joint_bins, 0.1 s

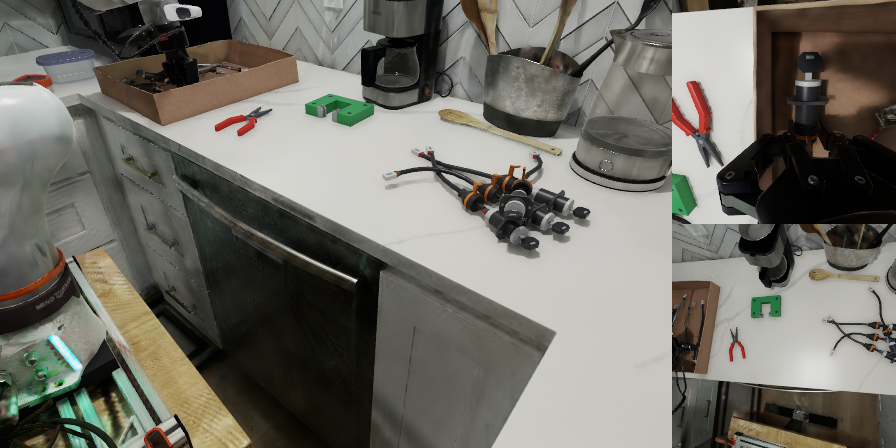R joints 93 43 -59 -92 26 110 24, 471 448 31, 2 -20 -98, -9 97 -21, 31. Camera 37 -607 392, 54 61 -58, 75 -67 -2

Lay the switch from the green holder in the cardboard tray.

128 128 128 128 128 128 128 0
